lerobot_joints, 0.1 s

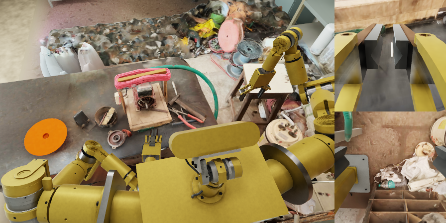R joints -48 42 87 -100 57 135 27, 434 -455 134, 2 1 -100, 2 -100 -1, 91. L joints 40 91 31 -105 5 113 -121, 383 78 41, 83 -17 -53, -20 -98 1, 11. Camera -148 111 1075, 53 -10 -84, -19 -98 0
{"right_j1.pos": -47.9, "right_j2.pos": 41.5, "right_j3.pos": 86.8, "right_j4.pos": -100.1, "right_j5.pos": 56.6, "right_j6.pos": 135.1, "right_j7.pos": 27.2, "right_grip.pos": 100, "left_j1.pos": 39.7, "left_j2.pos": 90.7, "left_j3.pos": 31.1, "left_j4.pos": -105.0, "left_j5.pos": 4.6, "left_j6.pos": 112.6, "left_j7.pos": -121.0, "left_grip.pos": 13}

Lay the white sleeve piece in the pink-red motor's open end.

{"right_j1.pos": -47.9, "right_j2.pos": 41.5, "right_j3.pos": 86.8, "right_j4.pos": -100.1, "right_j5.pos": 56.6, "right_j6.pos": 135.1, "right_j7.pos": 27.2, "right_grip.pos": 100, "left_j1.pos": 40.0, "left_j2.pos": 90.7, "left_j3.pos": 31.4, "left_j4.pos": -104.3, "left_j5.pos": 4.9, "left_j6.pos": 112.3, "left_j7.pos": -121.3, "left_grip.pos": 13}
